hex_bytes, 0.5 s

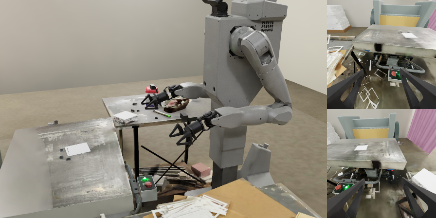R -115 741 2094, -89 35 -30, -31 2 95, 90. L 57 754 1627, -86 39 -32, -35 -2 94, 89. Base. Camera 932, 0 34 94, 100 0 0

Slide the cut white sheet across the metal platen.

80080080080080080001C80080080080080080002E9397F2802
